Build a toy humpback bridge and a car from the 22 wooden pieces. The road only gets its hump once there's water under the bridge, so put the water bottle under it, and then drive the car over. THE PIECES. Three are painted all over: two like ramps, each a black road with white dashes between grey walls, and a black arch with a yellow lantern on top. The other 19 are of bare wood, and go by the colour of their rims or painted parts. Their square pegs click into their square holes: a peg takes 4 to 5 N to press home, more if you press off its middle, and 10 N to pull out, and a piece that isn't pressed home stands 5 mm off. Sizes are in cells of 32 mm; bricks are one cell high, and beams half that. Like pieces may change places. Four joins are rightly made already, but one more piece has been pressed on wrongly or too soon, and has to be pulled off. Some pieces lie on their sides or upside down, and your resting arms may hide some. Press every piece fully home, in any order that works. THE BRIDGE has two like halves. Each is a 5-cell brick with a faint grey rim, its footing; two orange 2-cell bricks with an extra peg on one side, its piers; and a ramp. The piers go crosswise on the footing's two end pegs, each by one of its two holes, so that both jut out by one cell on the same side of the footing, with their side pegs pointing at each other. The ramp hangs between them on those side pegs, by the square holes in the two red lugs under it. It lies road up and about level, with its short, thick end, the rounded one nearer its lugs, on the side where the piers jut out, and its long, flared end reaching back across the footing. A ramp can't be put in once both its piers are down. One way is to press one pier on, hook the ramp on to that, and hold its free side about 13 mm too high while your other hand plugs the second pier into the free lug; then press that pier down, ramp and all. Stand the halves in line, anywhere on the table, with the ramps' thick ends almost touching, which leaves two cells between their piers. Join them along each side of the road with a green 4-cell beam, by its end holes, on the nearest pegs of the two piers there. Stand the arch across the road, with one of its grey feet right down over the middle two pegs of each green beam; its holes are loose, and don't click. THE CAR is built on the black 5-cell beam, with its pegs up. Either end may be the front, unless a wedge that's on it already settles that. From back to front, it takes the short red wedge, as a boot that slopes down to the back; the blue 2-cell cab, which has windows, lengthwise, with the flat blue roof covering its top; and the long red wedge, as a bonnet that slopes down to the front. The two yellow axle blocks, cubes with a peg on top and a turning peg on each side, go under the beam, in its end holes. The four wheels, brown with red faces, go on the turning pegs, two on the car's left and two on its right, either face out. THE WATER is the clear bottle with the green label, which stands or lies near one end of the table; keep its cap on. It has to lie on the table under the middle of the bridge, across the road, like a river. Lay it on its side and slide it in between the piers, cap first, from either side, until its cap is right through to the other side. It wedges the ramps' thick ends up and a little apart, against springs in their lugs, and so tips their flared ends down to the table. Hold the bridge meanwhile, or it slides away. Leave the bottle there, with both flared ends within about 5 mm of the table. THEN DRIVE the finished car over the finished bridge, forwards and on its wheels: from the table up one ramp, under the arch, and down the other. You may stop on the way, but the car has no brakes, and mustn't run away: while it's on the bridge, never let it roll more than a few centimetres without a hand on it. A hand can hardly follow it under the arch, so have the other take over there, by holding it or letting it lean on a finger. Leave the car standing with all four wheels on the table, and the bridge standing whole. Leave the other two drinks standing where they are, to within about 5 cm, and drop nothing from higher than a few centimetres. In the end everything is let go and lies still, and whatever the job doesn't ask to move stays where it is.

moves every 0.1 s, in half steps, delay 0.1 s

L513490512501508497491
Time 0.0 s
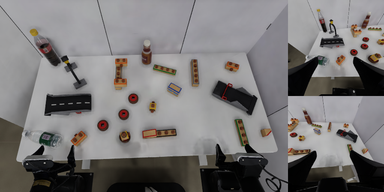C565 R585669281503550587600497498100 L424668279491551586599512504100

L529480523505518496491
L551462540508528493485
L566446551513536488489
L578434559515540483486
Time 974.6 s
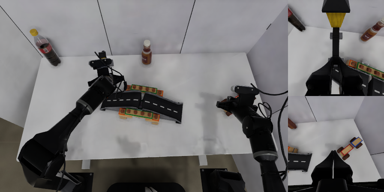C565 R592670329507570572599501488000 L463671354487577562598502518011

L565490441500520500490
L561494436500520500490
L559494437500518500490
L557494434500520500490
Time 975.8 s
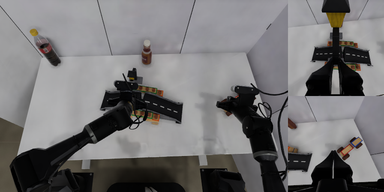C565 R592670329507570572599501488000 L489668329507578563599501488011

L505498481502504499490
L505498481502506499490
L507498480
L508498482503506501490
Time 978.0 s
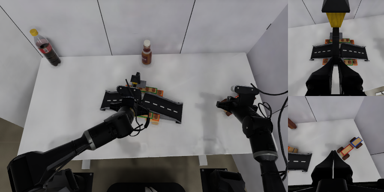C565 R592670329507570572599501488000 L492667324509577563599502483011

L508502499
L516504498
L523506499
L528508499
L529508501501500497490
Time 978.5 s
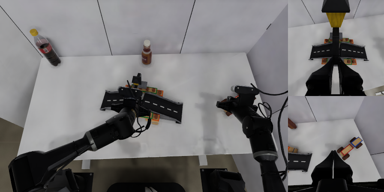C565 R592670329507570572599501488000 L493668323509577563599502483011

L527508502
L519512505
L515516505
L513516505
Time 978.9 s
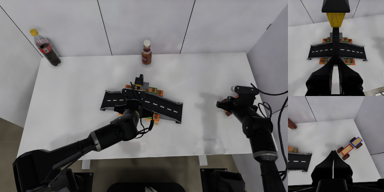C565 R592670329507569572599501488000 L495669322509577563599502484011

L512518504
L512518502
L510518503
L510516503
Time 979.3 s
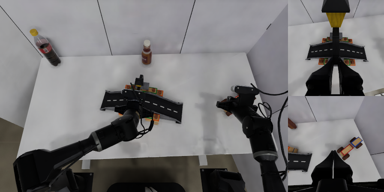C565 R592670329507569572599501488000 L496671323509577564599501484011

L510516503
L510512504
L510510504
L510508504
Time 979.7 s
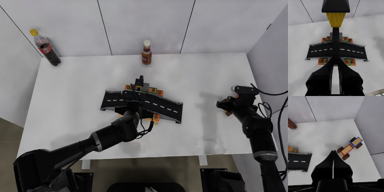C565 R592670329507569572599501488000 L496672322509577564599501484011

L510508503
L510508503
L508506503
L505504502
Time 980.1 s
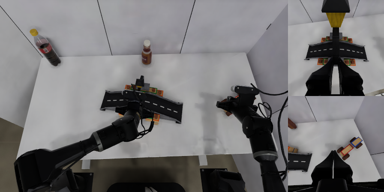C565 R592670329507569572599501488000 L496672323510577564599501484011

L505504502
L505504502
L505504502
L505504502
L505504502
L505504502
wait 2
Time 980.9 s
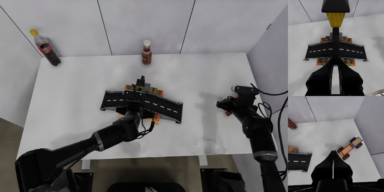C565 R592670329507569572599501488000 L497673323510577563599501483011

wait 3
L498502501
L498504501
L498504501
L498506501
L498506501
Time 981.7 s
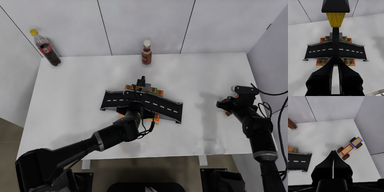C565 R592670329507569572599501488000 L497673323511577563599501483011

L498506501
L498508501
L498508501
L497508499
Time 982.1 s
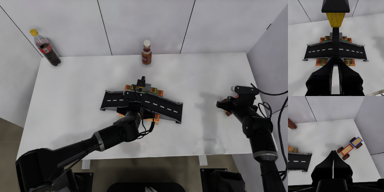C565 R592670329507569572599501488000 L497674323511576564599501483011

L497508499
L497510499
L497508499
L497508499
L497508499
L497508499
L497508499
L497508499
L497508499
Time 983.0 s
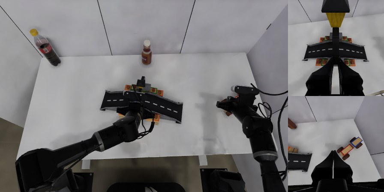C565 R592670329507569572599501488000 L497674323511576564599500483011

L500508500
L500508500
L499508498
L499508498
L499508498
L499508498
L499504498498500505490
L497502499
L497498499
L497496499
L498496501499500503490
L496496502
L496498500
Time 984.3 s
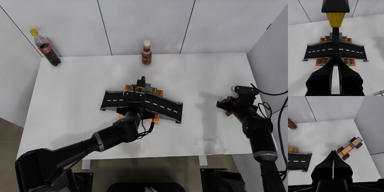C565 R592670329507569572599501488000 L497674323511576564598500483011

L497502499498498505490
L497504499
L496506500498498505490
L496508500498498505490
L495510498496498506490
L496510500497498508490
L494512500497498508490
L494512500497498508490
L496512500497498508490
L495510498496498506490
L495510498496498506490
L496512500497498508490
L496510500497498508490
L494510500496498506490
L493512499496498506490
L495512498496498506490
L497510497496498506490
L495512498496498506490
L495510498496498506490
L495510498497498508490
L497508499498500505490
L497502499499498503490
L497500499
L498498501
L498496501501498502490
L498494501
L498494501
L498494501
L498496501
L496498502499500503490
L496500502
L497502499497498503490
L497506499
L497508499
L497510499498498505490
L497510497496498506490
L497510497496498506490
L496510500496498506490
L496510500496498506490
L496510500496498506490
L496510500496498506490
L497510497496498506490
L497510497
L497510497
L497510499
L497510499
L496510500
L495510498
L497510497
L498506496498500505490
L498502496499500503490
L499500498
L498498496
L498498496501500502490
L498498496
L498500496
L498502494
L496504495499500503490
L496508495498500505490
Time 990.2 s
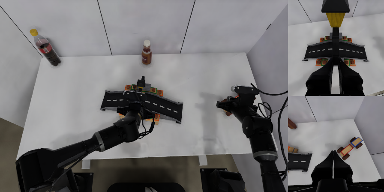C565 R592670329507569572599501488000 L497674323510576564599501483011

L495508498
L495510498496500506490
L495512498496500506490
L495514498496498506490
L495512498496498506490
L495512498496498506490
L495512498496498506490
L497512497
L497512497
L497512497
L497512499
L497512499
L497512497
L497512497
L497512497
L497512497
L495512498
L496512495
L496512491
L493514492
L490516496495496504490
L492518497496498506490
L492518497496500506490
L494520496496502506490
L494522496496502506490
L494524491494500507490
L494524490494500507490
L494526490494498507490
L492526490494498507490
L490526491494498507490
L490526491494498507490
L490526491494498507490
L490526491494498507490
L490526491495498509490
L490526491494498507490
L490526491494498507490
L493526492494498507490
L490526491494498507490
L490526491494498507490
L490526491494498507490
L490526491494498507490
L490526491494498507490
L494518496496498506490
L497510499497500503490
L497504499498500501490
L500498500500500500490
L498494496
L498490494
L497484497
L497478497
L498474496
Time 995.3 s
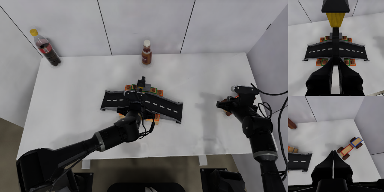C565 R592670329507569572599501488000 L497674323510576564598502482011

L499468498
L499470498
L499474498
L499478498
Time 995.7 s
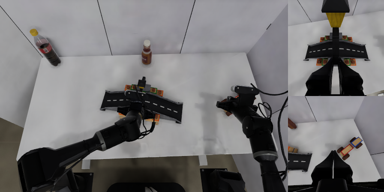C565 R592670329507569572599501488000 L497674323509577563598504482011

L499482498
L499484498
L499488498
L499490498
L498490496
L498490496
L498490496
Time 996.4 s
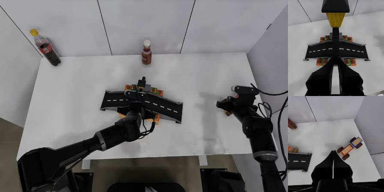C565 R592670329507569572599501488000 L497675323509577563598503482011

L498488496
L498488496
L498488496
L498486496
L498486496
L499486498
L498486496
L498486496
L498486496
L498486496
L498486496
L497492499
L497498499
L499502498
L497504499
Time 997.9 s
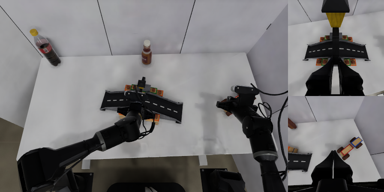C565 R592670329507569572599501488000 L497675323509577563598503482011

L497502499
L497502499
L497502499
L497502499
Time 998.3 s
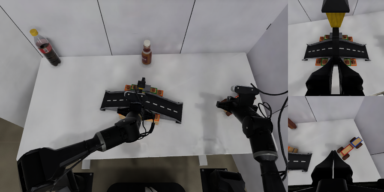C565 R592670329507569572599501488000 L497676323509577563598503483011

L497502499
L497504499
L497502499
hold
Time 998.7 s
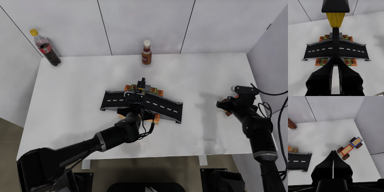C565 R592670329507569572599501488000 L497676323510576564598502483011

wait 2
L498502501500500500516
L498502501500500500516
L500502500500500500512
L503496501
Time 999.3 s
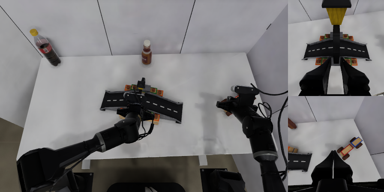C565 R592670329507569572599501488000 L497677322509577563599502483025

L503494503
L503494503
L503494503
L503494503
L503494503
L503494503
L503494503
L503496501
L503496501
L503494501
L503496501
R513504505492496497517 L501472491
R523508510485494491517 L498448479
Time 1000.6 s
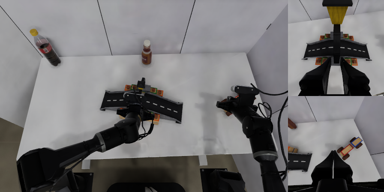C565 R592670329508570571599501489003 L497677322509577563599502483025

R535512518478488489529 L498422475503504497500
R541512522476486488519 L495408476503504492500
R539512521477484490509 L496416480503504492500
R546514522475480493518 L486418493504506490500
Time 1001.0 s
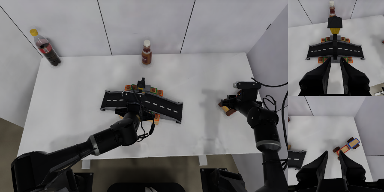C565 R598672332508576564600494495034 L497666319512575565598500481025

R555516525474474493517 L478418500506510489500
R541512520481478497509 L480438504504508490500
R540512518484476498518 L461466516502502495500
R544512519486474502518 L442490528497500499500
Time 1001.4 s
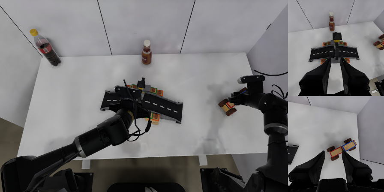C565 R606674335504583555599490508054 L494656319518573566597496477025

R542512519487474501509 L442500528
R542512518490472502519 L437510526496500502500
R542510518493472503518 L434516525498498501500
R545510516495470504509 L430520524498498501500
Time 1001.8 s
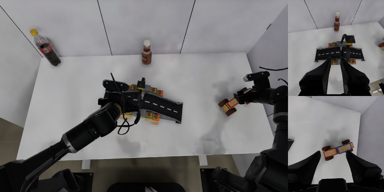C565 R614677338497587549597491522080 L483656324516575565598497480025

R542508513498472505500 L425520522498496501500
R537506511500474506500 L424516520500496500500
R534504510502476506500 L423516518500496500500
R527502508502480506500 L424514514502494499500
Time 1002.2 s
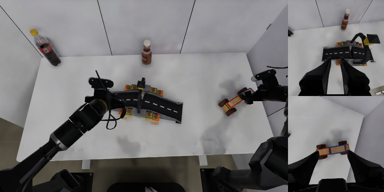C565 R621678340489587547593493536085 L469660328512576564599498484025

R522502506504482505500 L422514510503494497500
R519500505504484505500 L421514508503494497500
R512500504504490505500 L421512506506492498500
R503498503502494506500 L423512501508490499500
